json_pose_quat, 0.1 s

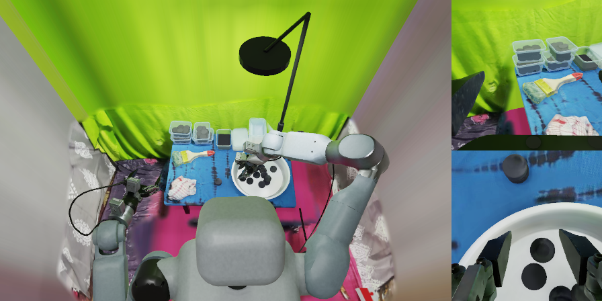R 493 -46 78, 5 42 -90, 99 -11 0, 48. L 423 327 248, 93 -26 -26, -27 -96 -1, 101. Camera -104 22 1216, 54 -1 -84, -3 -100 -1
{"right": {"position": [0.493, -0.046, 0.078], "rotation": [0.145, -0.729, -0.649, -0.163], "gripper": 0.048}, "left": {"position": [0.423, 0.327, 0.248], "rotation": [0.081, 0.786, -0.111, 0.603], "gripper": 0.101}}

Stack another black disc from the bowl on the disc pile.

{"right": {"position": [0.494, -0.068, 0.072], "rotation": [0.145, -0.728, -0.650, -0.163]}}
